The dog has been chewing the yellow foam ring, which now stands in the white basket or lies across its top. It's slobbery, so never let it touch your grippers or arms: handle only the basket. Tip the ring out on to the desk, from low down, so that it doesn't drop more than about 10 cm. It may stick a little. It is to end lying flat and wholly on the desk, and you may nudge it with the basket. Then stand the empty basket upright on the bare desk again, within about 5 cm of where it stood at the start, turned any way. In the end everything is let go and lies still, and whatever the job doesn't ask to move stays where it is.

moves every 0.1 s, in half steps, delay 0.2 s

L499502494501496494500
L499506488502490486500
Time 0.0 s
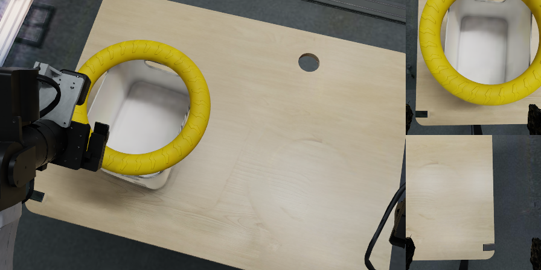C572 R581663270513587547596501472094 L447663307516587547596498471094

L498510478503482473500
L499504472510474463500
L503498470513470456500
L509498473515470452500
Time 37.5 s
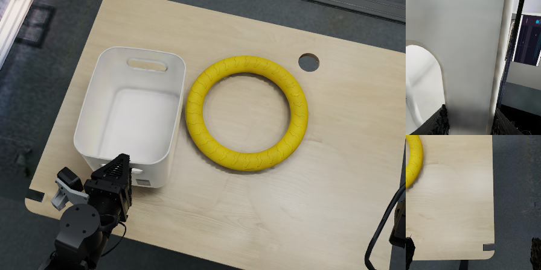C572 R581663270513587547596501472094 L462699306524533591503406533033

L497500525506486495514
L494506505506488495510
L492518487502492498520
L494524481502494498510
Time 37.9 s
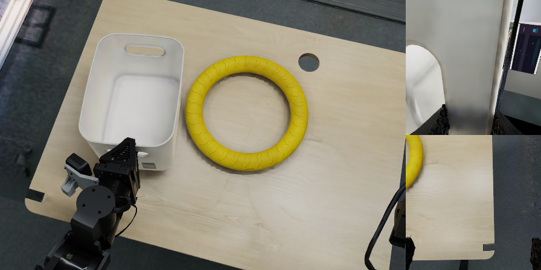C572 R581663270513587547596501472094 L463701311519532593501405532044

L492520483502494498506
L492512485504494496511
L495508489504496496511
L495510489504496496506
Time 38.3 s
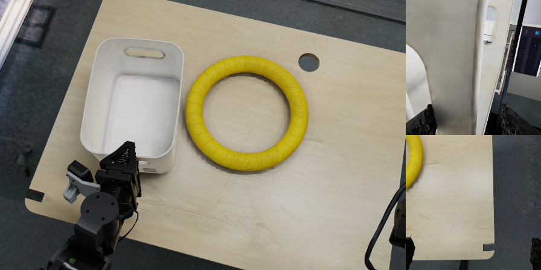C572 R581663270513587547596501472094 L463705308518533593501406533058

L497508490
L497514492502496498509
L497520492500498498509
L495522492498498500505
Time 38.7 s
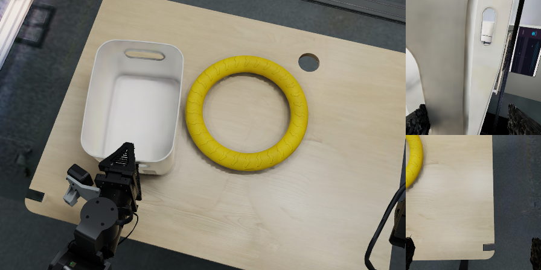C572 R581663270513587547596501472094 L463705308518530594500405531067

L495524492
L495522492494498501500
L495524492492498501500
L495526492492498501500
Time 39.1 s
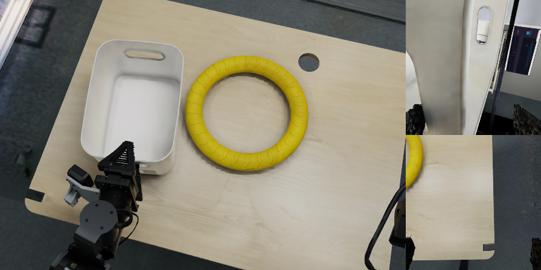C572 R581663270513587547596501472094 L463704308519527594498404528072

L495528492490498501500
L495524492492498501500
L497518494494498501500
L497516494494498503500
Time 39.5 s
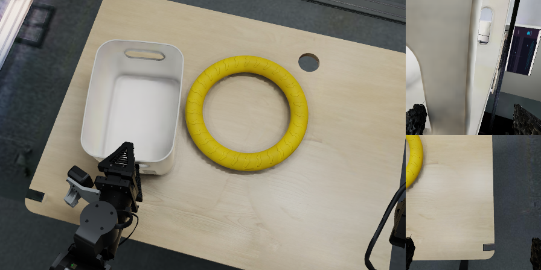C572 R581663270513587547596501472094 L463706308519528594498404529072

L498512496
L500508498
L500510498
L500508498
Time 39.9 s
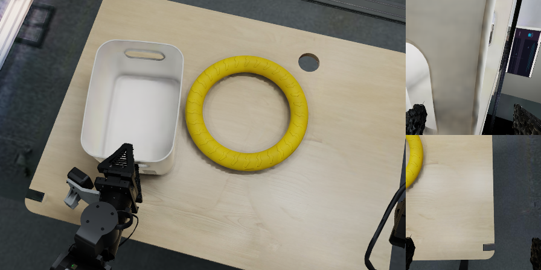C572 R581663270513587547596501472094 L462707307518529594498405530072

hold
hold
hold
hold
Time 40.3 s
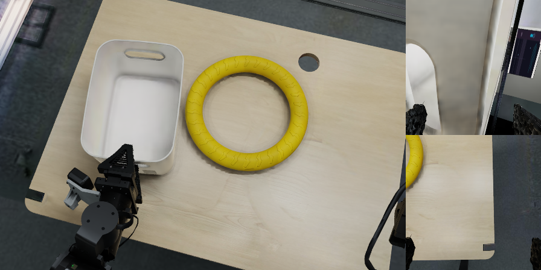C572 R581663270513587547596501472094 L462707307517530594499405531072

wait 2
L499494490
L498490480
L494486466
L490484461
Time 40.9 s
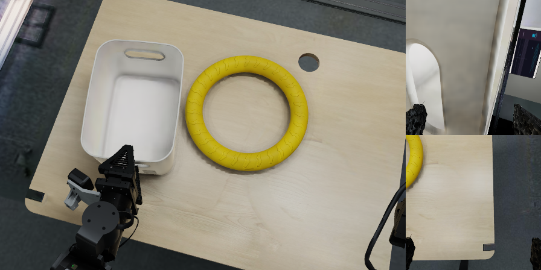C572 R581663270513587547596501472094 L462708306518531593499405532072

L488496467
L486494461492496503500
L483484454492496503500
L486482463494498503500
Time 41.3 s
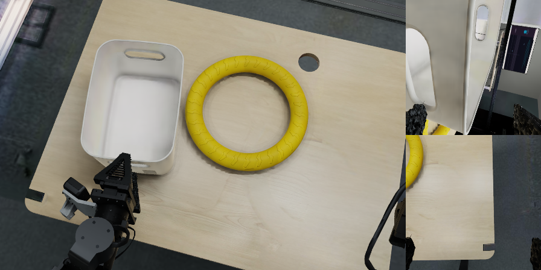C572 R581663270513587547596501472094 L462704301519528594498404529072

L486474481
L489488495496494502500
L494492497
L496482500
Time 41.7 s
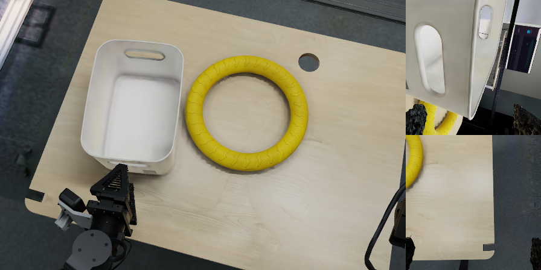C572 R581663270513587547596501472094 L460703296518530593499405531072

L496476502
L498476504
L498484502
L498494502
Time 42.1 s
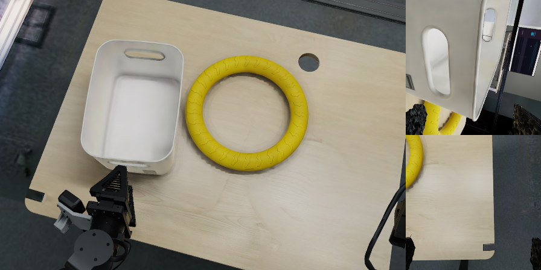C572 R581663270513587547596501472094 L460702296518530594499405531072

hold
hold
hold
hold
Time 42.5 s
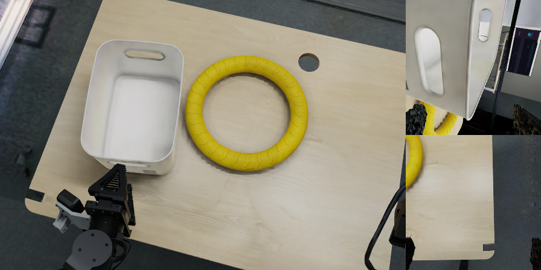C572 R581663270513587547596501472094 L460701296517530594499405531072

hold
hold
hold
hold
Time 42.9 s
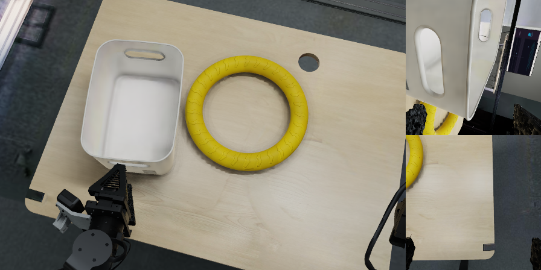C572 R581663270513587547596501472094 L460701296517530594499405531072

hold
hold
hold
hold
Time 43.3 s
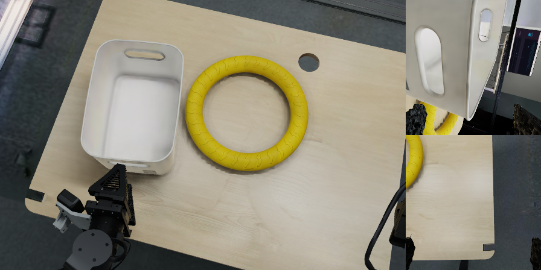C572 R581663270513587547596501472094 L460701296517530594499405531072

done
